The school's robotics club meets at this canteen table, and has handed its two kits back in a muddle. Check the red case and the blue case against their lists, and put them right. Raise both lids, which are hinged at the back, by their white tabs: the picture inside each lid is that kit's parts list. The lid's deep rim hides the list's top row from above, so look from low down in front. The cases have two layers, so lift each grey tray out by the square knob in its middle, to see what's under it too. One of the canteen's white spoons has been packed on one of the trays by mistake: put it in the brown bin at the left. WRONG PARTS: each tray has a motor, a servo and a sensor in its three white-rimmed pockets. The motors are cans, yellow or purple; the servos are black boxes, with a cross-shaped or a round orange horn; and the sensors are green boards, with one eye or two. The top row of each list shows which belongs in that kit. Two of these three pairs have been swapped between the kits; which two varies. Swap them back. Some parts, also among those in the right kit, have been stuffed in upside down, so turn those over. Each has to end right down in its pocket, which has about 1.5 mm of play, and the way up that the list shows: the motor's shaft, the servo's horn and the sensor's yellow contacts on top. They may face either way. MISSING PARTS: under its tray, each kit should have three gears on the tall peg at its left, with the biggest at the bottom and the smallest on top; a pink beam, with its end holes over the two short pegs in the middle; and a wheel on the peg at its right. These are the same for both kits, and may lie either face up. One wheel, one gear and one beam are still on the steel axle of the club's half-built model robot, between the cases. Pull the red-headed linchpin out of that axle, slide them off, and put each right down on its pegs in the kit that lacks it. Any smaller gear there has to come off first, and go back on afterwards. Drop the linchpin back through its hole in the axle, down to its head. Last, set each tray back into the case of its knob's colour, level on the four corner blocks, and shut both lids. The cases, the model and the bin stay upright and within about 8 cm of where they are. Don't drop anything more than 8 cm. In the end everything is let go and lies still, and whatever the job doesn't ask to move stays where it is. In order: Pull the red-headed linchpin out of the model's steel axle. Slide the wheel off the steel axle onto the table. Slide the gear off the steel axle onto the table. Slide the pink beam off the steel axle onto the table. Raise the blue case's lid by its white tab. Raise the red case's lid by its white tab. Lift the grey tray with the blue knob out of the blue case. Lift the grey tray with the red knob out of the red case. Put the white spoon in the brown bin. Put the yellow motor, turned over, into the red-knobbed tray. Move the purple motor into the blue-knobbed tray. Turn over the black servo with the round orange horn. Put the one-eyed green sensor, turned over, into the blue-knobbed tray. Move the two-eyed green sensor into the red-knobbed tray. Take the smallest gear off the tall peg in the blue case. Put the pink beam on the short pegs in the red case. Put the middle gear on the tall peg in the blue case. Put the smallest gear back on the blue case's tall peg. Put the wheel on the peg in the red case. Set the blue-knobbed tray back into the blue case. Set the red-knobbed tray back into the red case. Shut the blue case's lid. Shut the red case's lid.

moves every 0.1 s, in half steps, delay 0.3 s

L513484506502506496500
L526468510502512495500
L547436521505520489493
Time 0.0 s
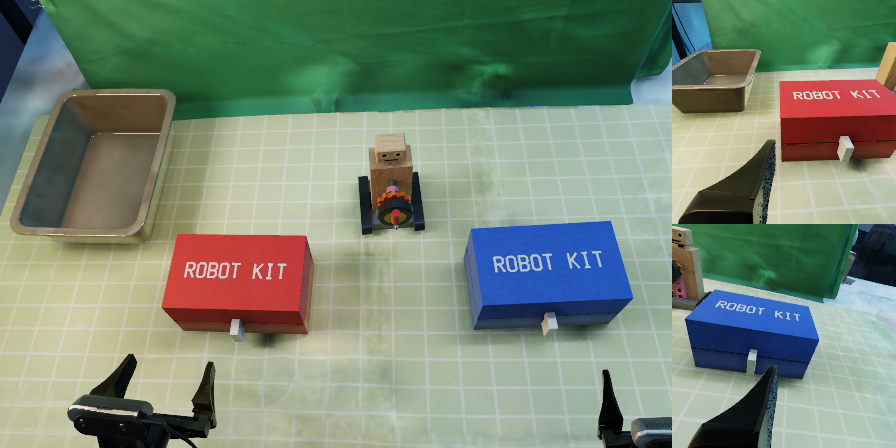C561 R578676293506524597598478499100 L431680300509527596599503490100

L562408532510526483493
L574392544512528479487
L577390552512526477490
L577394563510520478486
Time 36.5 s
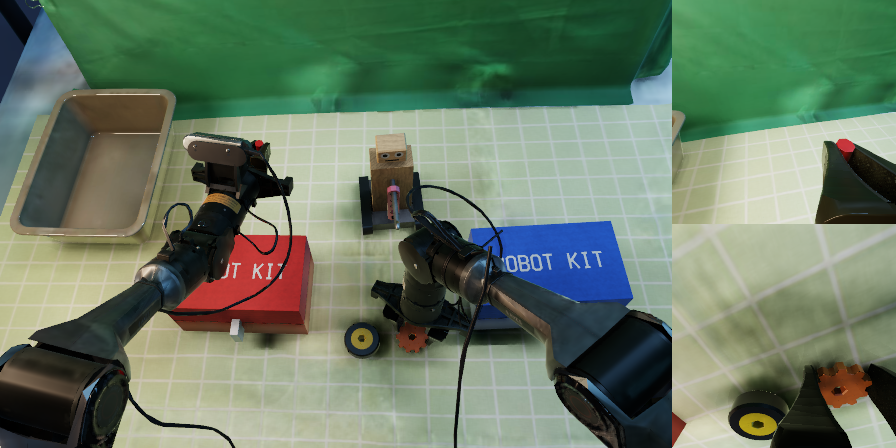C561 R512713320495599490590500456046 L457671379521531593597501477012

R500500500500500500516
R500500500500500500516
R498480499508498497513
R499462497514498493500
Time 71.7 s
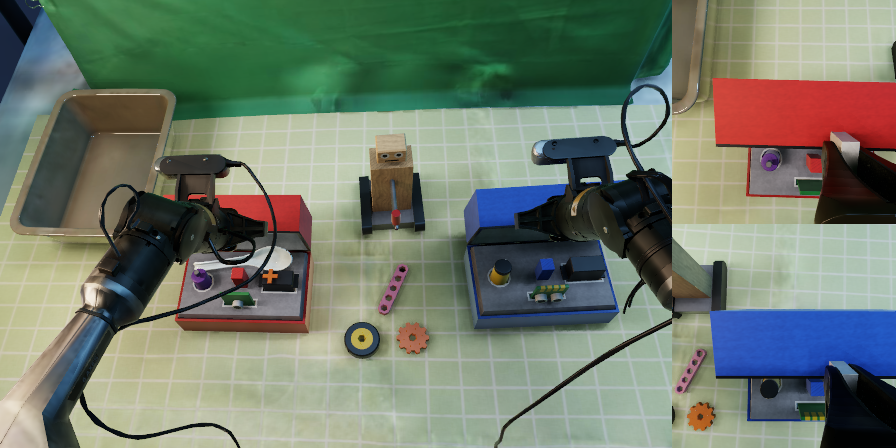C561 R559671346501589546600498503012 L447672346500590545600502496012

R501498557 L501496557
R500500555 L502498555
R500502548 L501498551
R501498531 L500496535
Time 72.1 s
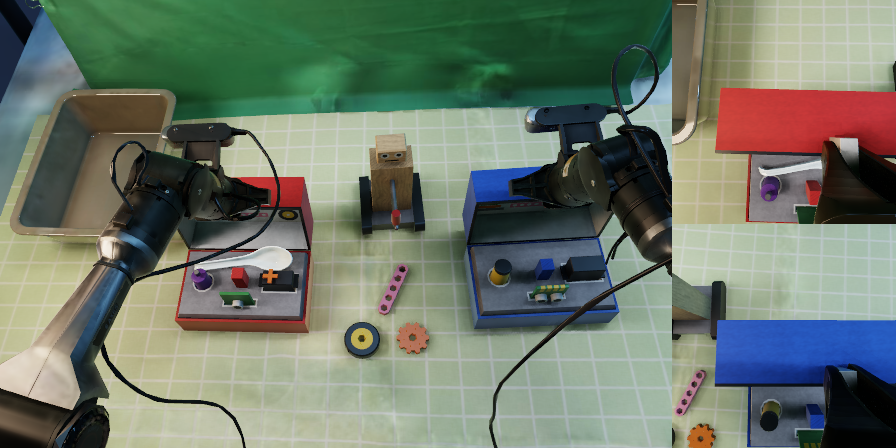C561 R559671357501589545600497502012 L448672356500590543600502496012

R501496518 L499492522
R500494509501500503520 L499490513503500499521
R501494507501500503520 L498490510503500499521
R502492505501500503511 L499490508503500499511
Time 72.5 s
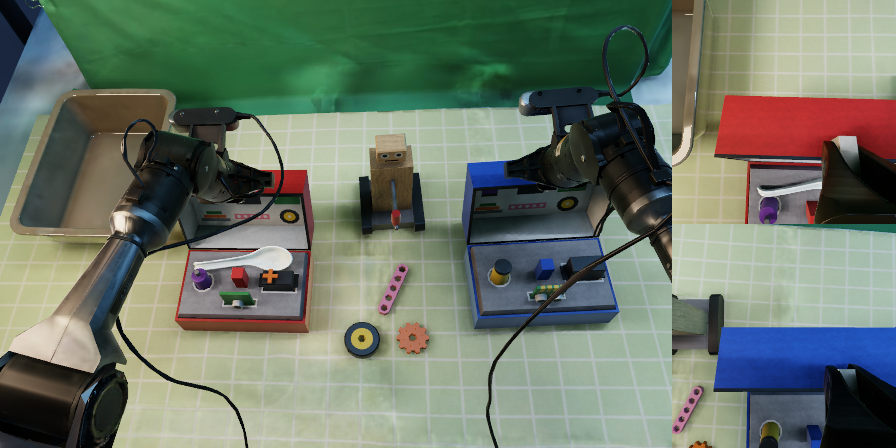C561 R558672362502590544600497502017 L448673362500591542600502496017

R499490502 L498494505
R497492501 L497496503
R498496499
R498480490 L500478489
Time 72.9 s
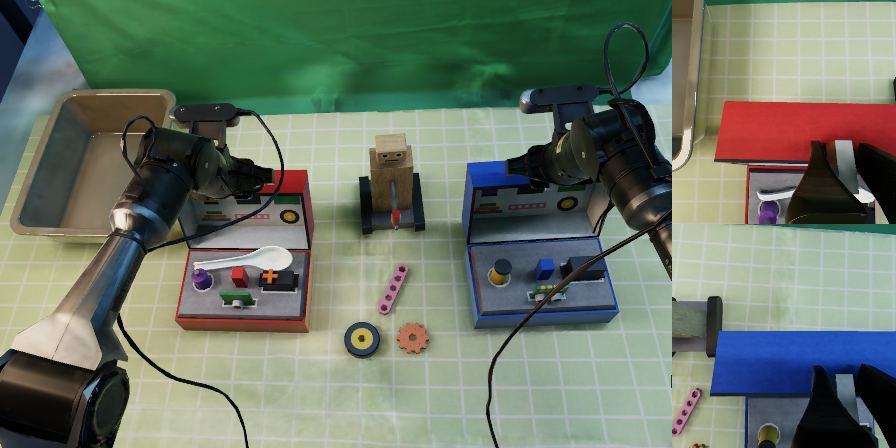C561 R559672363501590545600497502032 L448672363501590543600502495032

R497464483 L503458479
R499450462506498501505 L500458452507506499510
R498442445513496501505 L497460429517510497510
R500446441514494502500 L498472422521514496505
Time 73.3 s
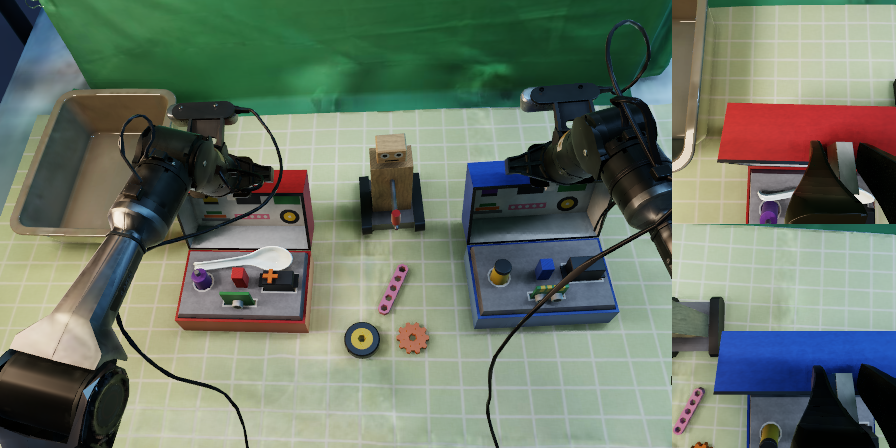C561 R559670362501590544600498502033 L448670361500590543600502496035

R500466436519492502513 L499492423524514495514
R499482434523490504513 L499504423527514494514
R499490429527488503506 L498512420527514494507
R498490451521490503500 L501508444521510496500
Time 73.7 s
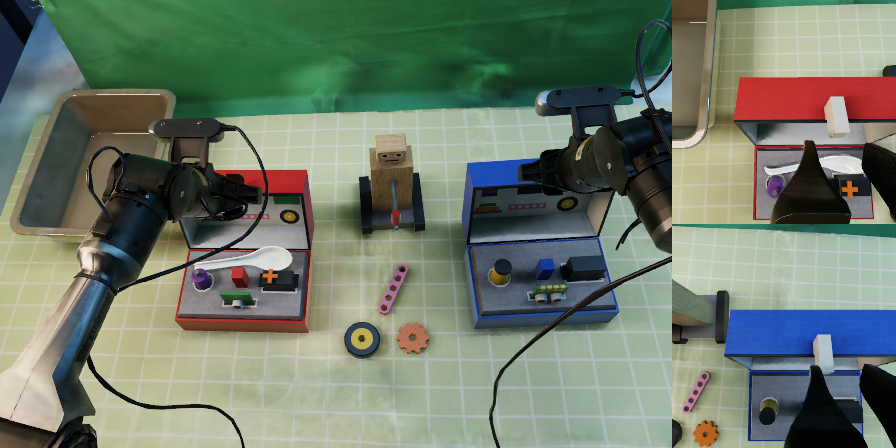C561 R561662351500587549600498504046 L446666348505586551599501490052

R497500453521492503513 L500512447521510496513
R500510445523492504513 L498520440522510495513
R503520435524490504506 L494528430524510495506
R499512453521492503500 L497520448519506497500
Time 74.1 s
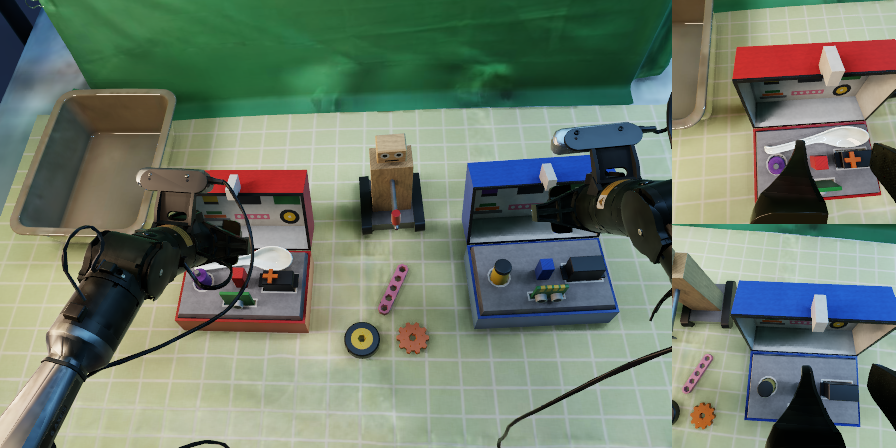C561 R561662342496582557600499508056 L445669339509580559599500485062

R498518455521492503509 L494524449521506498505
R502530451523492504509 L494530445523506497505
R503538444523492502505 L493536438523508497500
R501524463517494501500 L496524459516506498500
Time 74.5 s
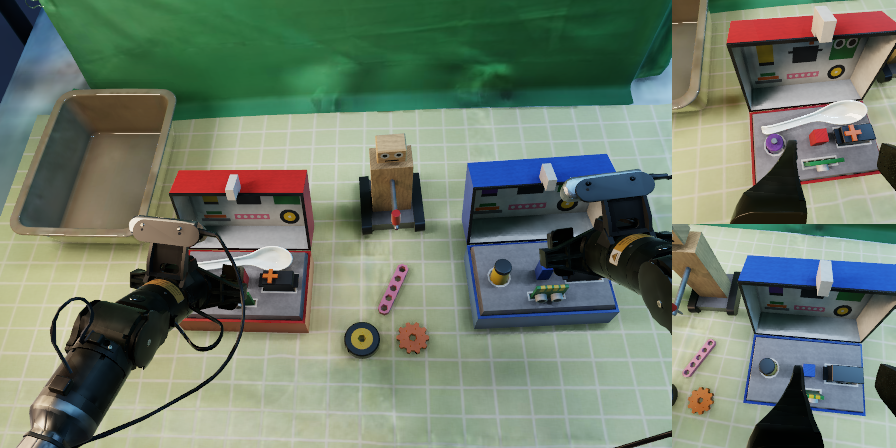C561 R562666332493577564599500512066 L444674328513574566598500481070

R500520471516496503500 L499514473513504499500
R501522474517494501500 L499508482512502499500
R501526474514496502500 L499508482510502498500
R502522477513496501500 L498508484509504500500
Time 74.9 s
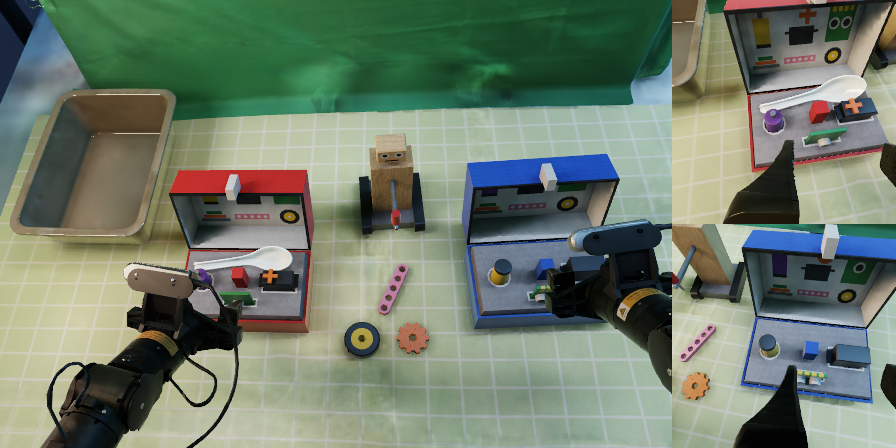C561 R562672324490571569599499515071 L442679320515569571598501478072

R502516481513498501500 L499506487509504500500
R499508487511498500500 L500504489506502501500
R500506491510498502500 L501500494
R499506493508498501500
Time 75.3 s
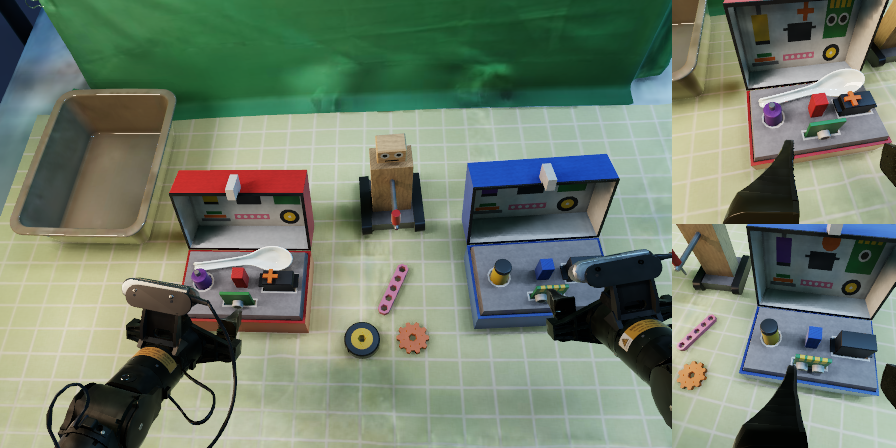C561 R562677319488568572598499518071 L442681317517566573597501477072

R500508491509498500500
R500508489508498501500
R500508489508498501500
R501504494509498500500
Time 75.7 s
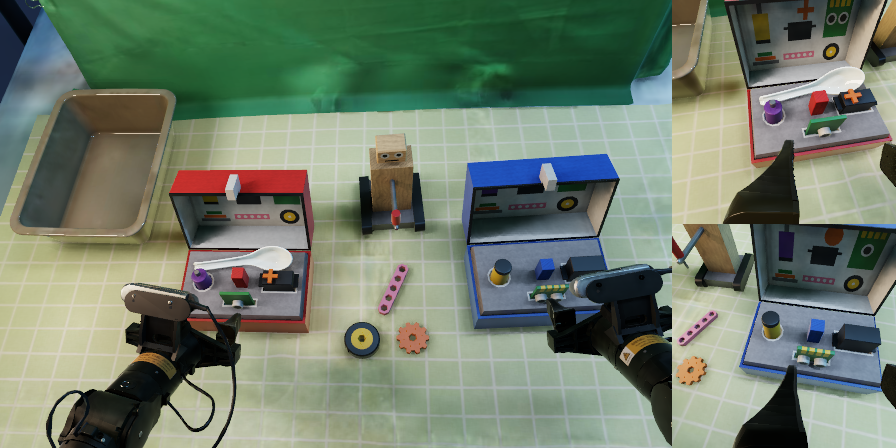C561 R562679318487566574598499518071 L442681317516566574598501478072

R501500498506500501500
R502496501
R502494501
R502494501
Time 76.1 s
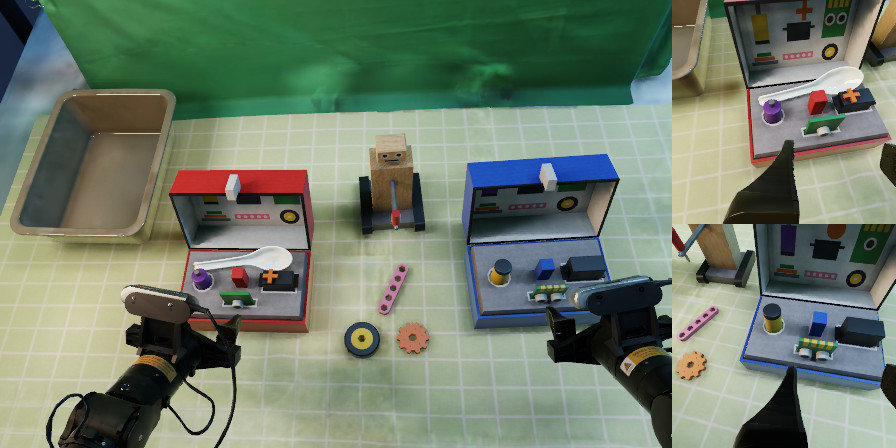C561 R562681316486565575598499519071 L442681317516565574597501477072

R502496501
hold
hold
hold
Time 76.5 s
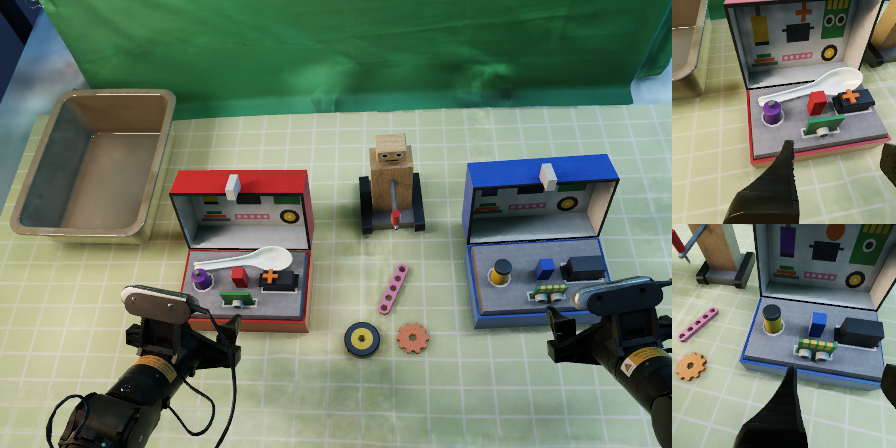C561 R563680316486564575598499519071 L442681317517565574597501477072

hold
hold
hold
R496504509494502499500 L503506508493498501495
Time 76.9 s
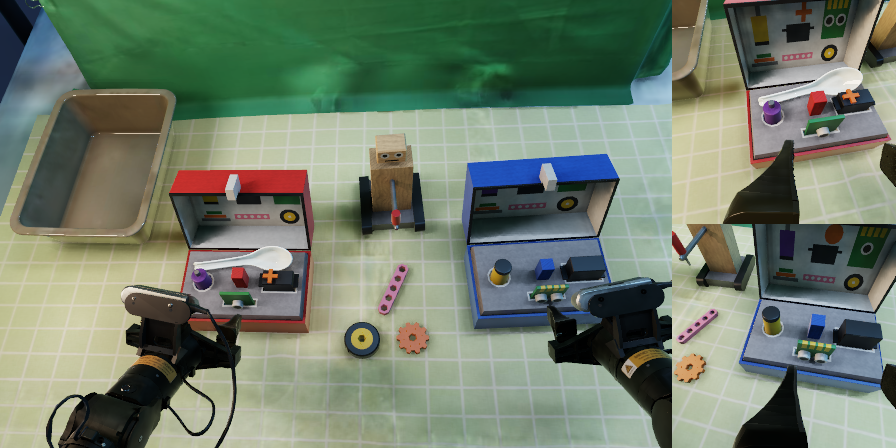C561 R563680316486563576598499519071 L442681317517565574597501477072

R493510516486504498500 L506514516484496502495
R490514533472508499484 L509514533474490504485
R489520543462510496484 L512518542463486505487
R490526546457512494478 L512522547457482507479
R490528542457514494485 L509524543457484507485
R493524530465512495493 L506522531465486504493
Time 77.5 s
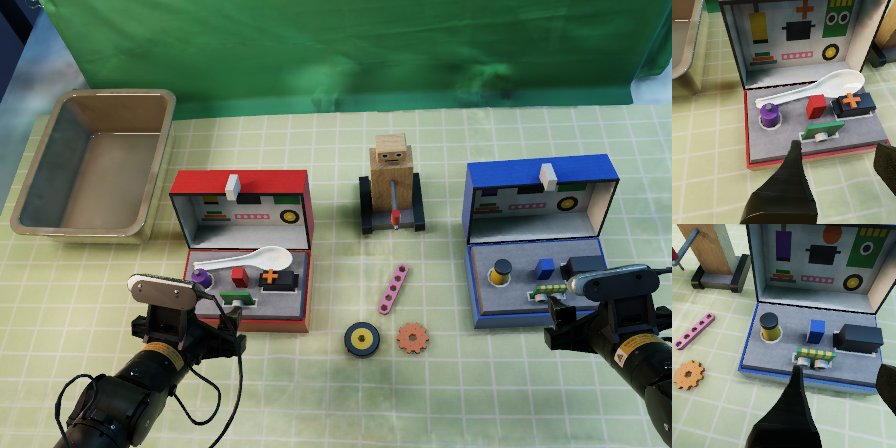C561 R562680321489570571599500515056 L444682321514571569598500481056

R496520524469510495491 L503520523470488504491
R495520520472506494491 L504518520474490504491
R494518517476506496500 L503516517475490502500
R493516515477506496500 L503516512477492503500
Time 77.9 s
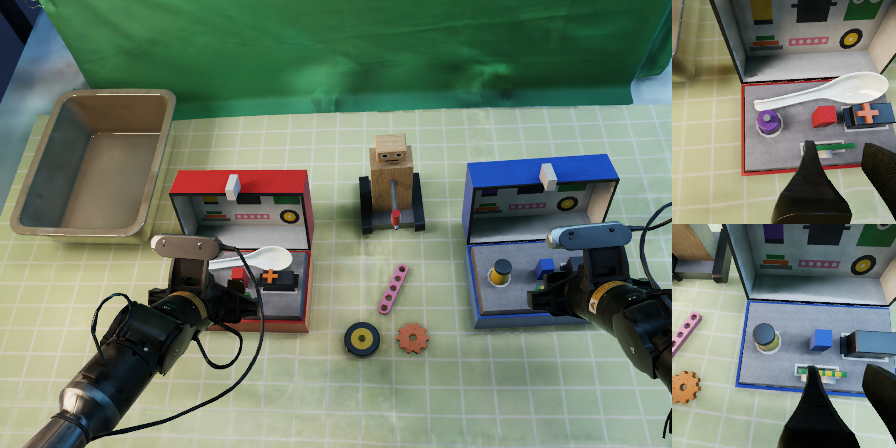C561 R561684328495583556600501508036 L446685328506584554599501487037

R492514512481506498500 L504514511479492502500
R493514510481506498500 L502514510481492503500
R493514510481506498500 L502514510481492503500
R494514508481506498500 L501512507482492501500
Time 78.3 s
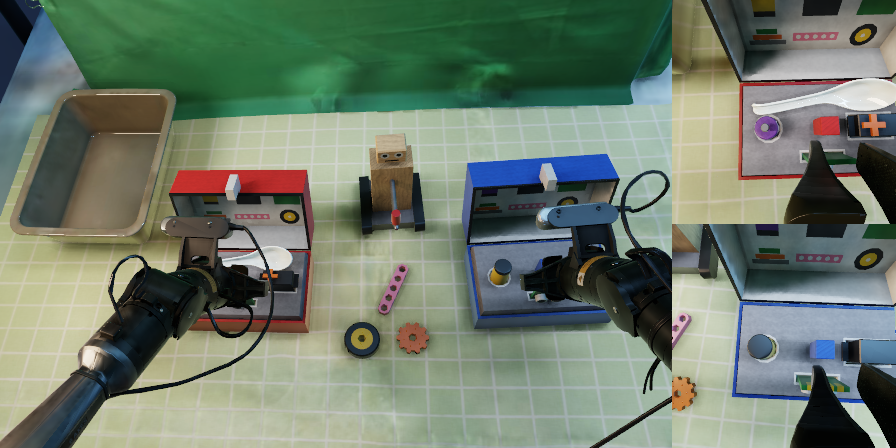C561 R560686332498588548600499506032 L446686331503589546600501491033

R495512502485504500500 L501510503485494500500
R495510498489502500500 L501508498489496500500
R495508496493502501500 L499508497491498500500
R497508497494502499500 L497508497493498501500
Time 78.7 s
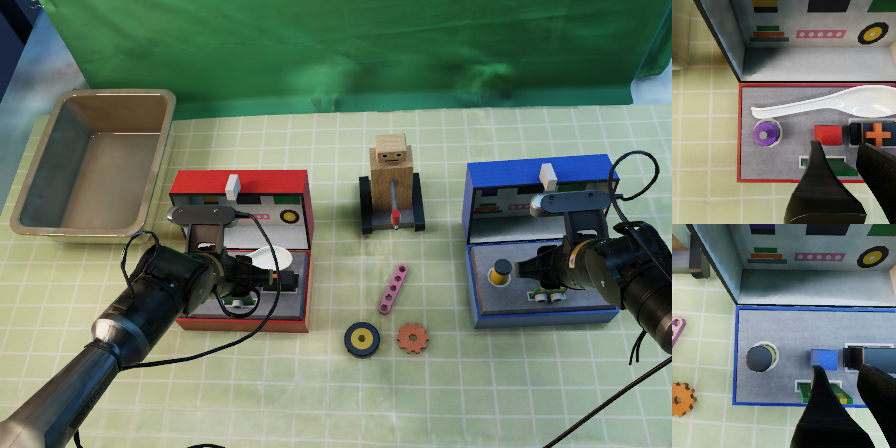C561 R560687334500591542600498504032 L447687334501592540600502494033

R497508497494502499500 L497506497494498499500
R497508497 L497506497494498499500
R497506497 L497506497
R497504497 L498504499
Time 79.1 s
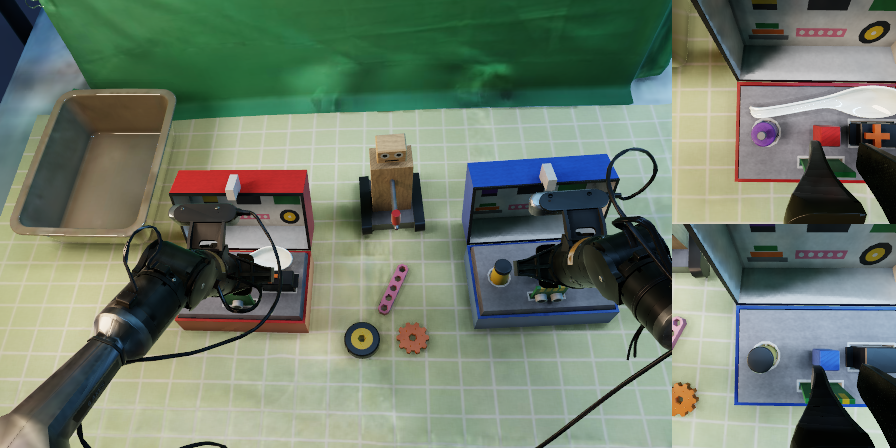C561 R560687334500592540600499503032 L447688333501592539600501494033

hold
hold
hold
hold
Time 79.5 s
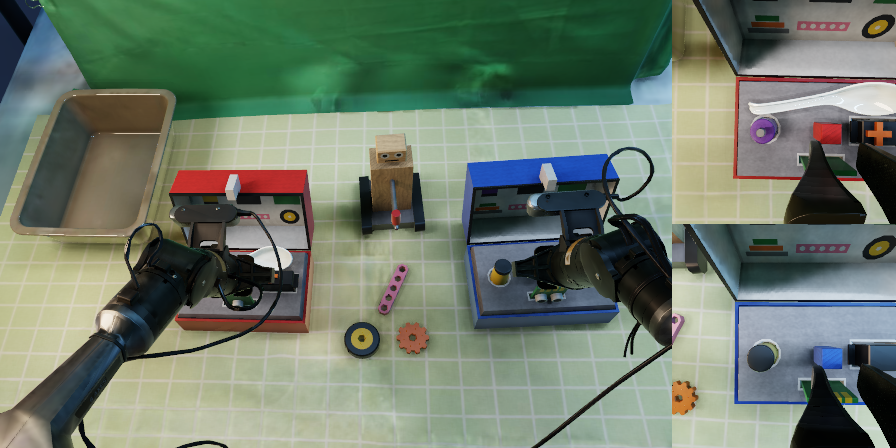C561 R559688333500592539600499503032 L447688333501593537600501495033

R500510504 L498510504
R498520510 L498520510
R500532515 L498534514
R501540522 L500544520
R502538521 L503542519
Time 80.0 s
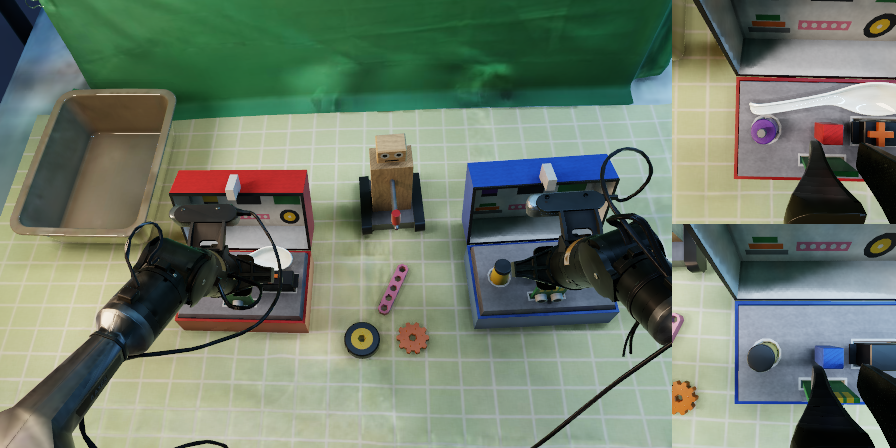C561 R559689333501593537600498503032 L447689333500593536600502495033

R502534516 L502534514
R504526511 L501524512
R507520510 L500520509
R506510505 L500510504
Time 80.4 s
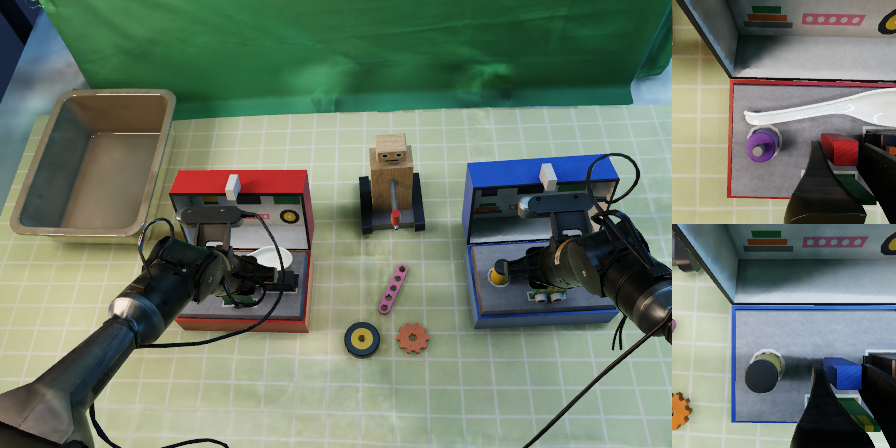C561 R558695336500593538600499503032 L447696336501593536600501495033

R508502501 L500502500
R509500500503500499468 L500500500504500502468
R507500499503500499468 L500500500504500502468
R504500500503498499483 L498500499504500502483
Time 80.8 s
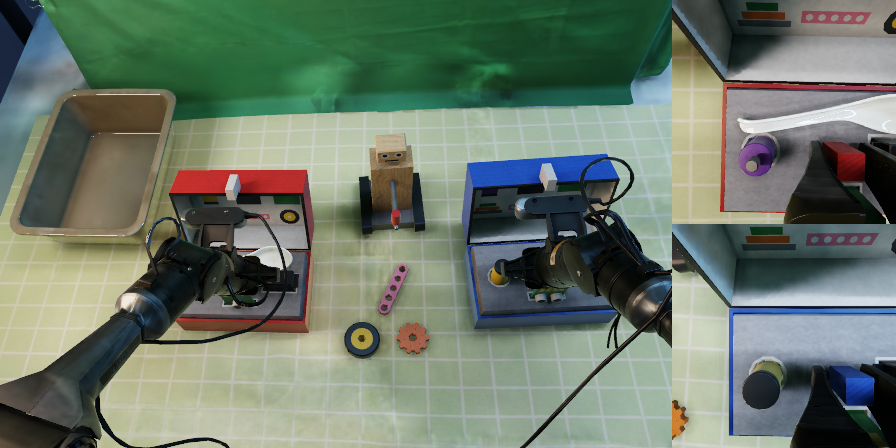C561 R558697337500593538600499503025 L447697337501593536600501495025

R503500499503498499483 L498500499502500501484
R503500499503498499483 L500500500502500501483
R503482499 L499480497
R503464499 L499460497
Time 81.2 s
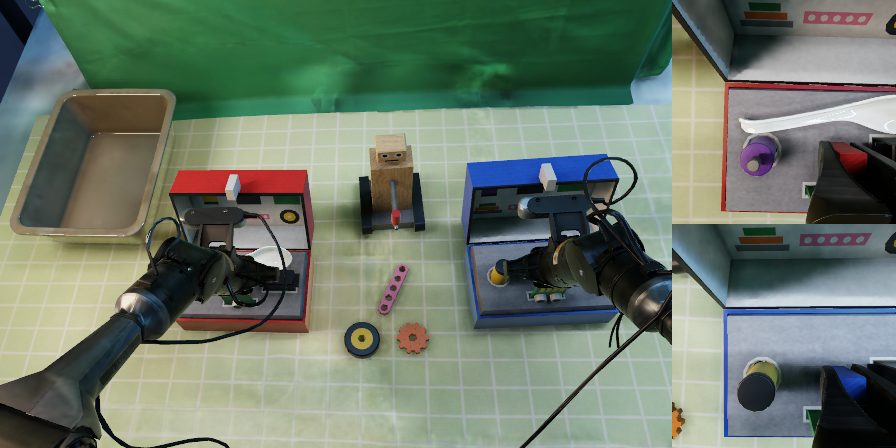C561 R559697337500593538600499502018 L447697337501593536600501496018

R503444497 L502438496
R501424498 L503418499
R489418484 L519416478
R477420472 L535420456505502498490
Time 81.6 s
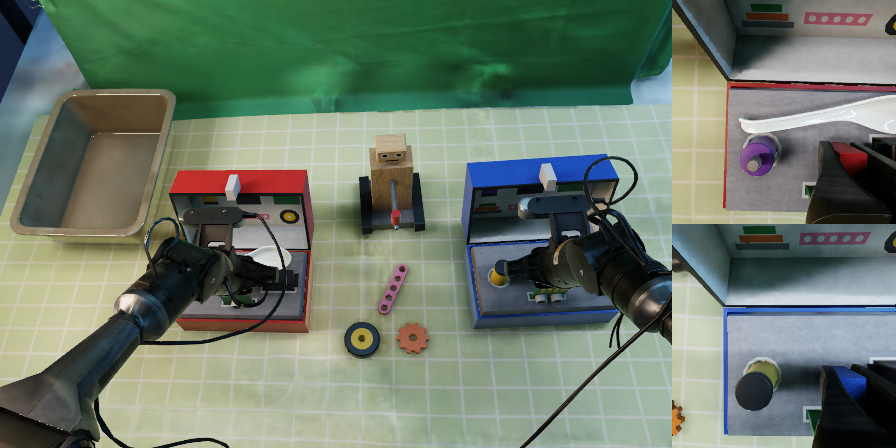C561 R559695337500593537600499502018 L447695337500593536600502496018

R466436459505502502490 L548440441506502496490
R460450447505504502490 L550458432
R461462441506504501490 L547474429
R476474456 L532482448
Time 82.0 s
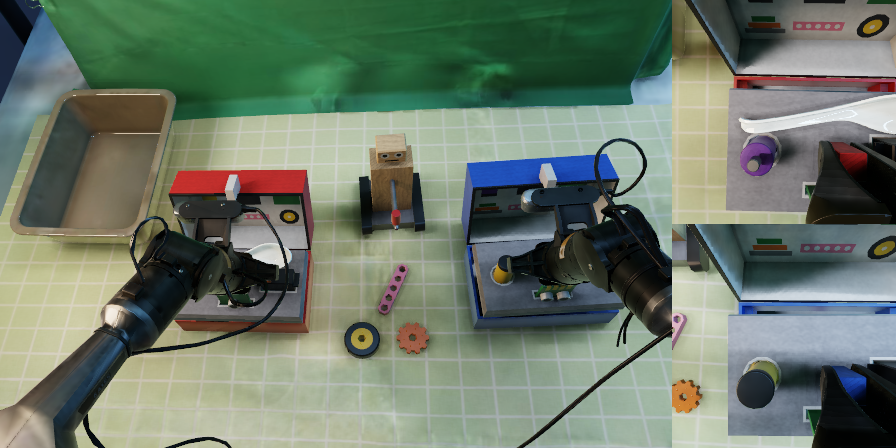C561 R556685332500593536600499503018 L451684330500593536600502495018

R477484454 L531492450
R472490450504502500490 L536498444
R466492439504504502490 L543504434
R475492454 L531500450
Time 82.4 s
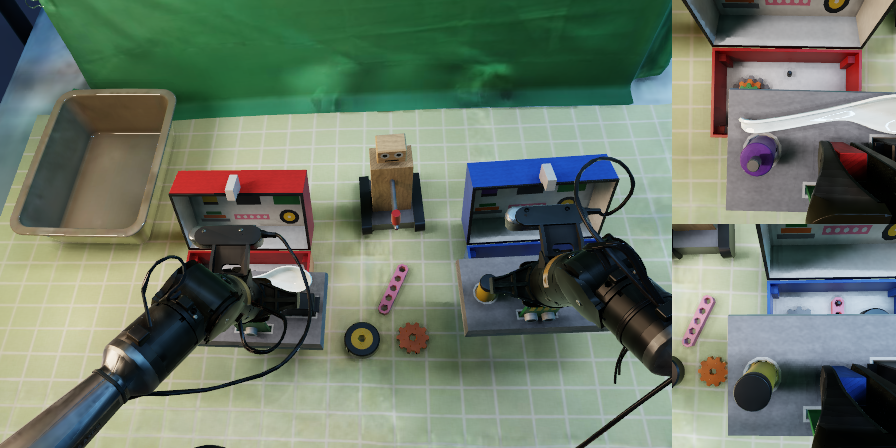C561 R550682324500593537600499502018 L458683320500593536600502495018

R476498456 L529508454
R473506453 L533518451501498498490
R467512446504504500490 L539526443
R476506461 L530518457
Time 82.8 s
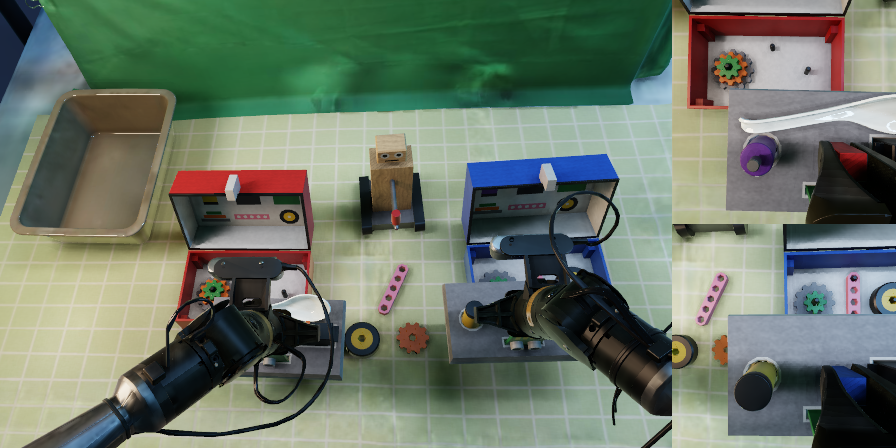C561 R544683314500593537600500500018 L464685310500593537600502495018

R476512461504504500490 L531524461
R474520455 L534534458
R468528449504504502490 L539546452
R478518466 L530532467
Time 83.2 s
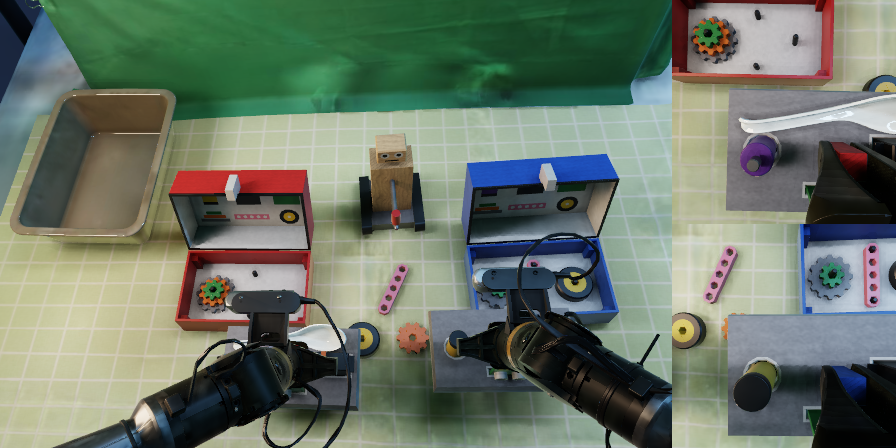C561 R538688305502593537600499499018 L469691300500593536600502496018

R474522469505504502490 L523530478
R470530469 L520530485
R469536466 L517534486
R478528477 L515524491
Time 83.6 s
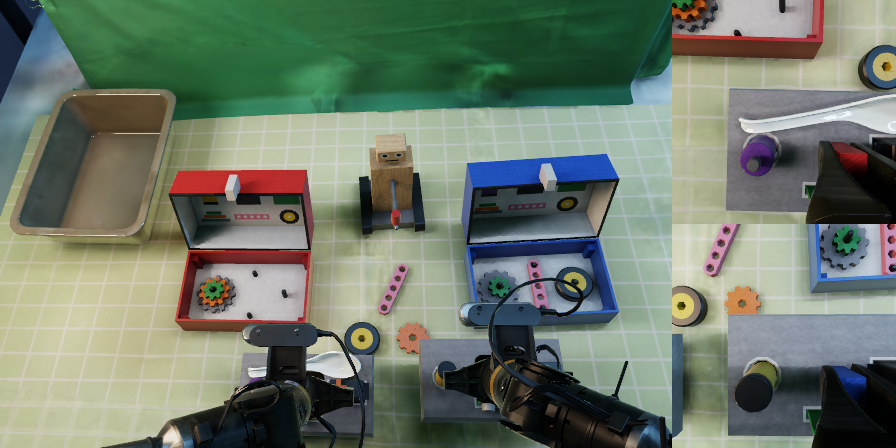C561 R535692298502593537600499497018 L473697294500593537600502496018

R486526487 L511522496
R490526493 L507522499
R491526496 L505522502
R491524496 L504520502
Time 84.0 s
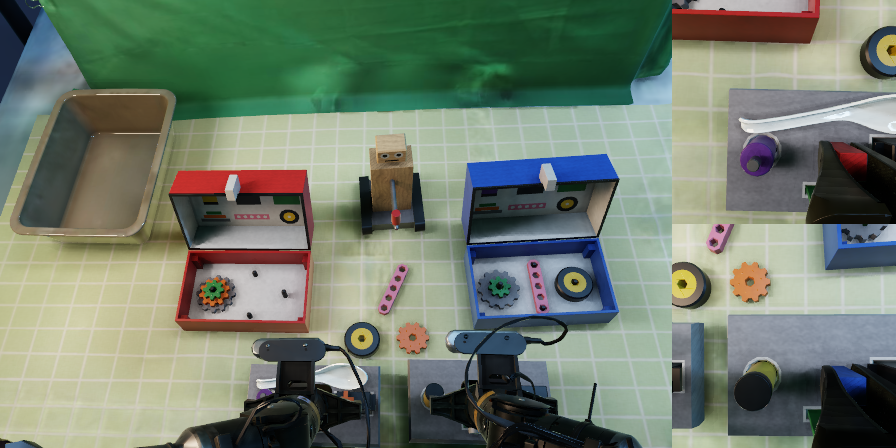C561 R531697292502592538600499496018 L475702292500593537600501497018

R494514499 L505510502
R497512503 L504504502
R498512504 L504500502
R500514504 L504500502
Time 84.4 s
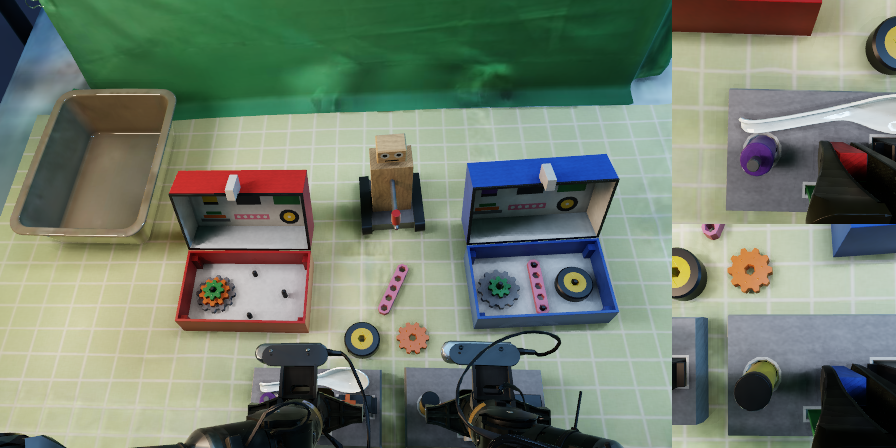C561 R530702291502592538600499496018 L475706292500593537600501497018

R500516504
R498516504
R498510504
R500504504
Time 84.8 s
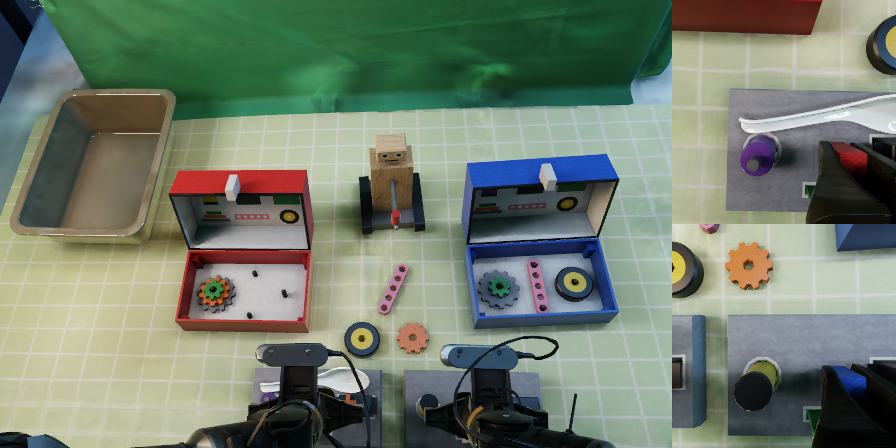C561 R530704291502592538600499496018 L475706292500593537600501496018

R500500504
R500500504
R500500504
R500500504
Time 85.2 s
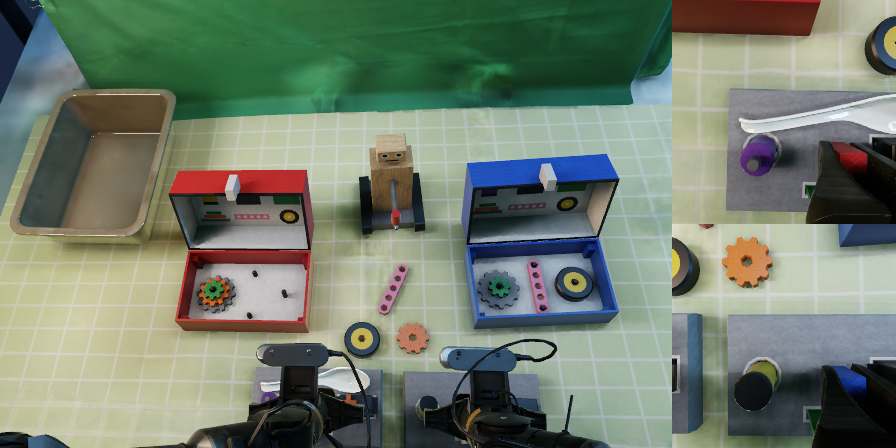C561 R530705291502592539600499496018 L475706292501593538600501496018

R500500504
hold
hold
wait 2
R500500500498502499514 L500500500499500502514
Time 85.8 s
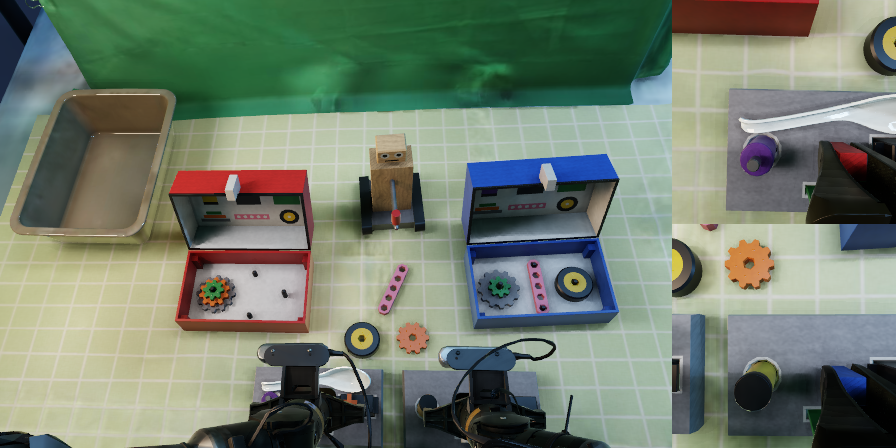C561 R530705291502592539600499497018 L475706292501593538600501496018

R500500500498502499513 L500500500499500502513
R499480493498500499510 L500478491500500500510
R496460485 L499456482
R497440477499496502500 L496436479498506499500
R499430473499492502500 L490428478498510499500
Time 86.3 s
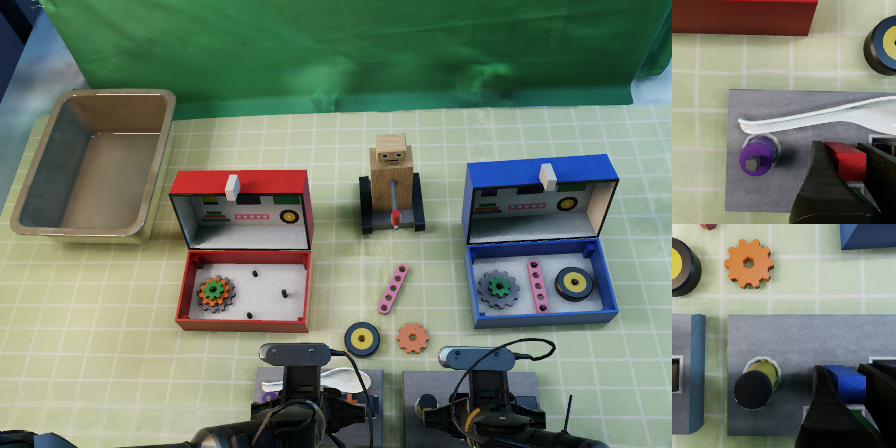C561 R529704291502592539600499498029 L476705292501592538600501495030

R499446482499480502500 L484444486500526500500
R498466490499468502500 L481462498500536500500
R495478498500458500500 L480476506500544500500
R494484499499456502500 L477486507500546500500
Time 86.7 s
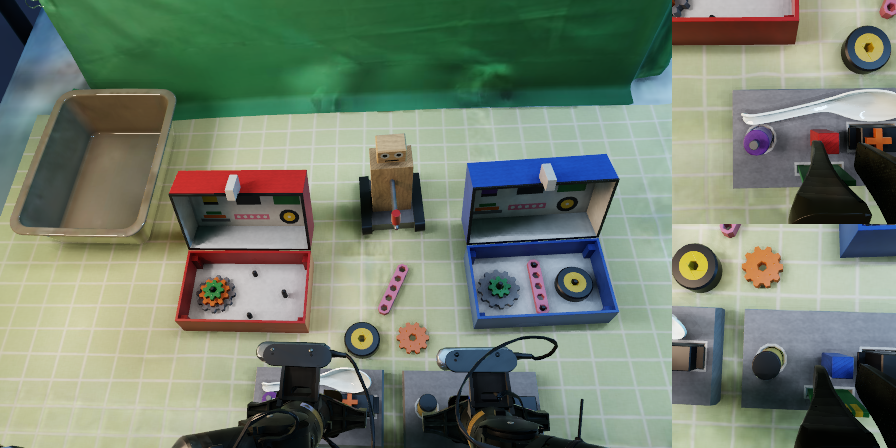C561 R528696288498592540600499506029 L476695290506592538599500485030

R492488499501454503500 L482490507501548498500
R492488499500454504500 L486492507501550498500
R490488498500454504500 L486494507501550498500
R490486498500454504500 L487496505502550496500
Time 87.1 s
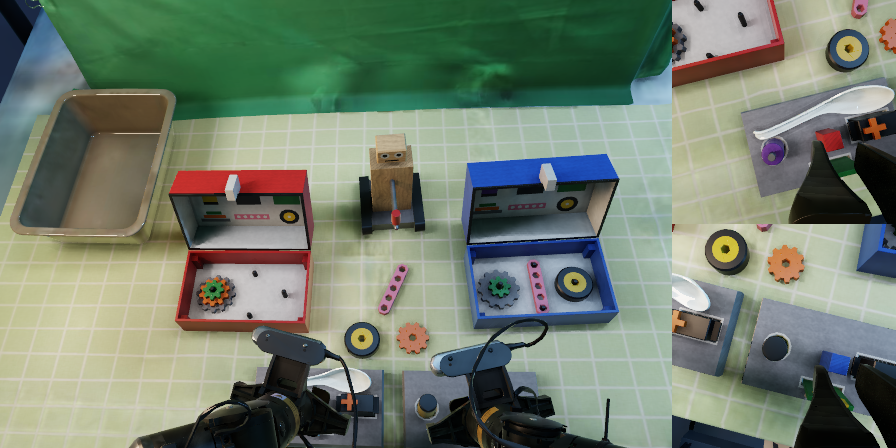C561 R527693289489592539595498531029 L473692292514592536591502460030

R489486500501452503500 L487498505500550496500
R489486500501452503500 L489500506500550496500
R487484499502452505505 L490502507502550496500
R486482498501454507505 L491506505502550495500
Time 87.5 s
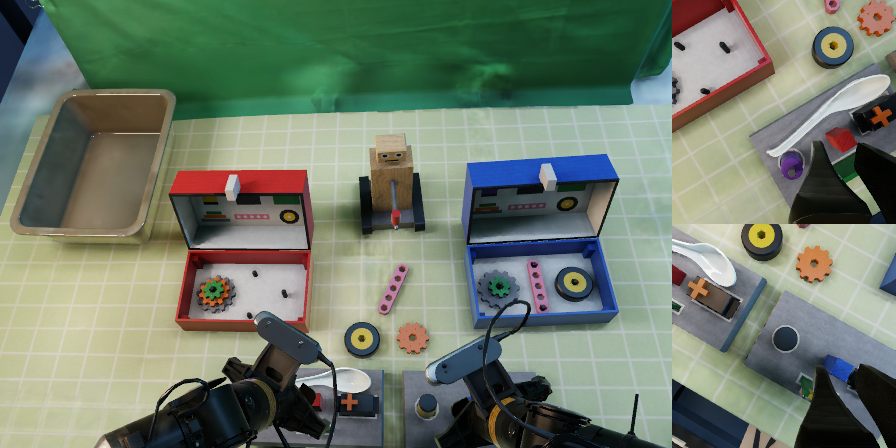C561 R526692289480592534584498555029 L470692294523592531576502436030

R485482500501454507500 L489506506502548495500
R485482500502454505500 L490508507502550495500
R483478503503452508500 L490512507502550496496
R480476504503452508500 L490518502499550497500
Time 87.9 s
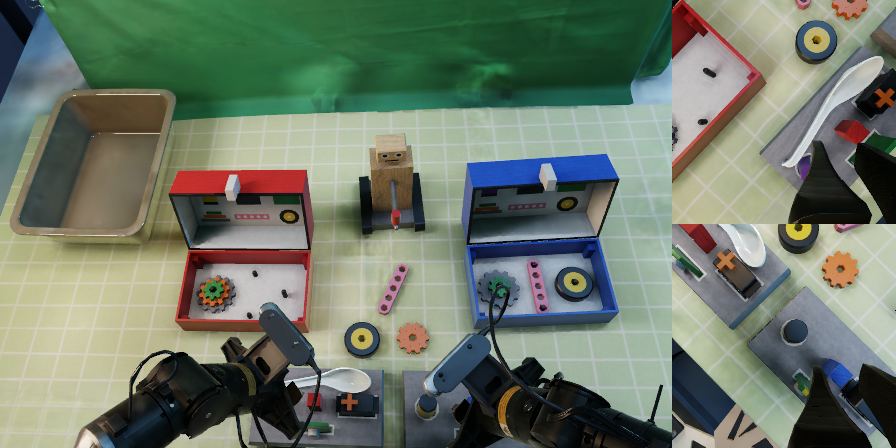C561 R525692289472592527566498575034 L468693296531592524555502417030

R484478502502456505500 L490518498497546497500
R486484498500460504500 L493516497497540497500
R488488497498468504500 L497512497497532497500
R487488499498464504500 L499508497496524494500
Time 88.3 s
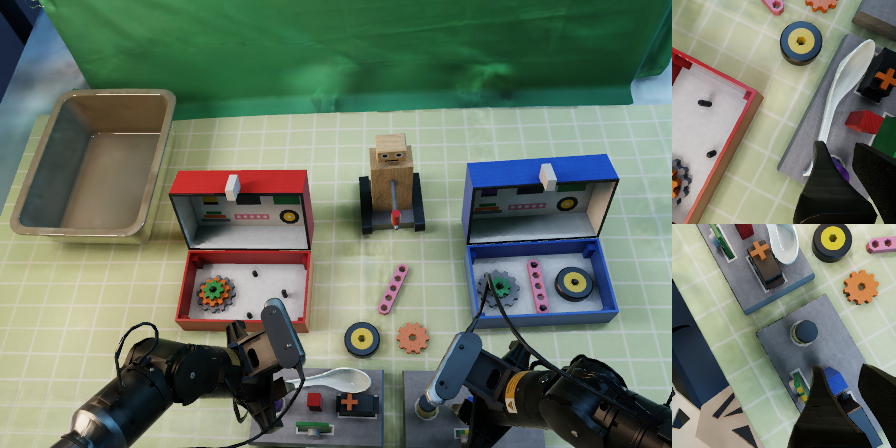C561 R523689290464591521546498589034 L466696298536592516534503406027

R487486499498460504500 L499506497496520494500
R487486499498456504500 L502502496498512495500
R486484496498456504500 L506498496497506497500
R486486496498466504500 L506496496
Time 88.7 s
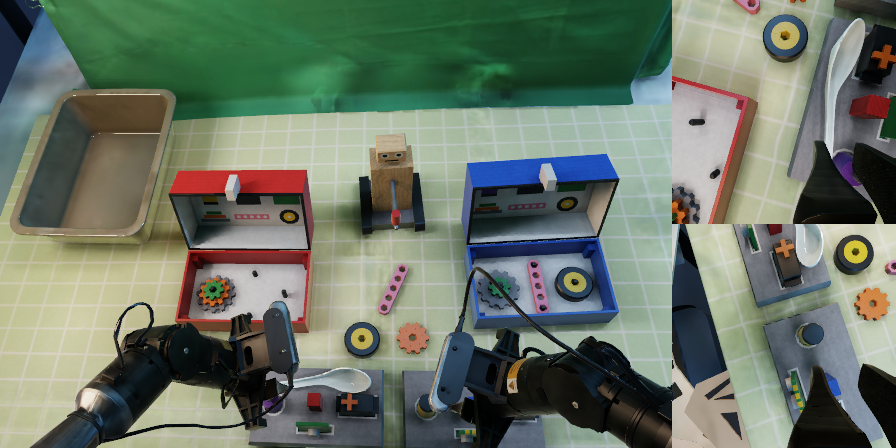C561 R522688290460591514527498596034 L464698299539592510518503402027

R489488495498474504500 L504496495495500496500
R491490496497486503500 L504496495495498496500
R493492497497494503500 L505496494
R493492497 L504496495
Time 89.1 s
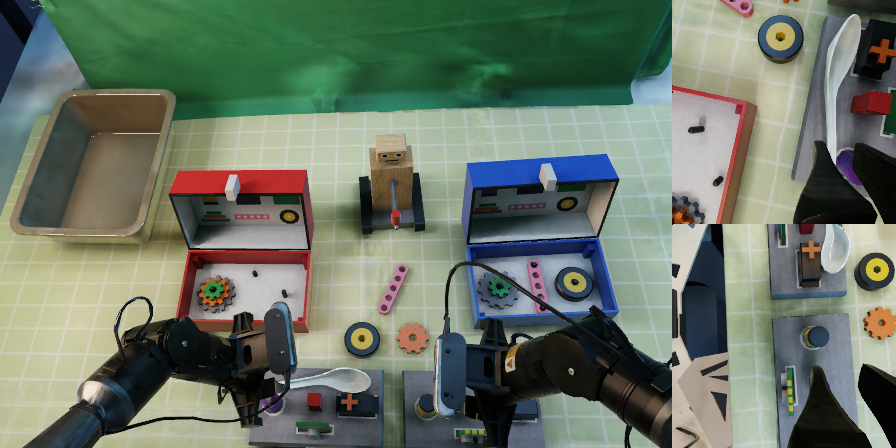C561 R521687290458591506507497600034 L464699299539592509514504401027

R493492497 L503496499
R493492497
R493492497
R495494498
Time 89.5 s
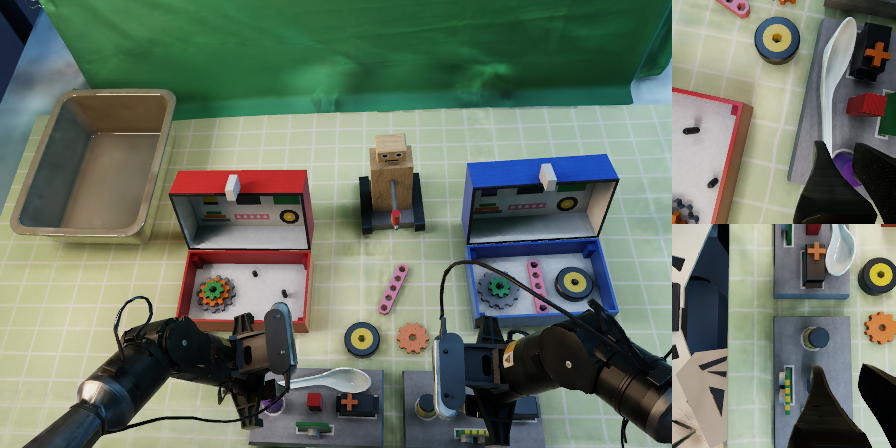C561 R521687290458591505504497600034 L465698298540591507515501401027

R496496498
hold
hold
hold
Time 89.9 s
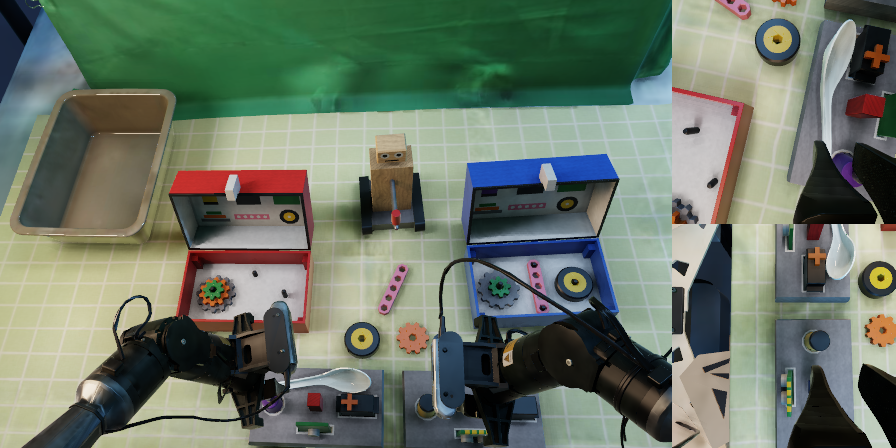C561 R520686290457590503504498600034 L465698298540591507515501401027

hold
L504512500500496500500
L511526500500494500500
L513534501500492500500
L513538501502494501500
L510534502
L507528503
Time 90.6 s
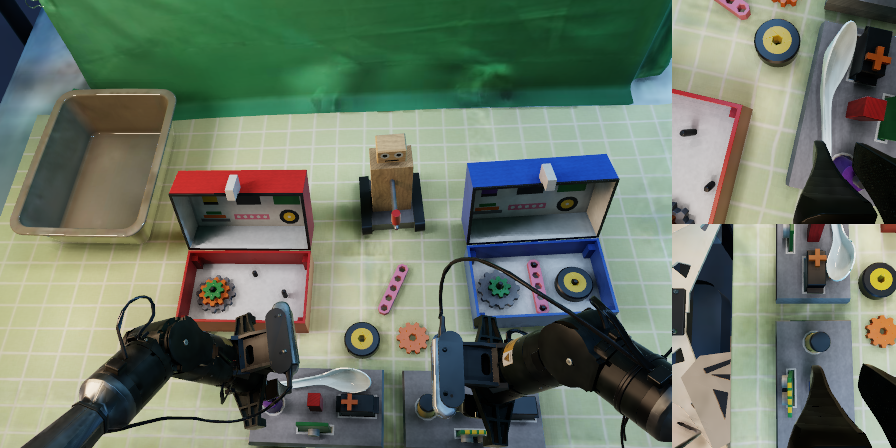C561 R520686290457590503504498600034 L466701298541591508518500402027

L505522502
L504520500
L505522498
L505524498
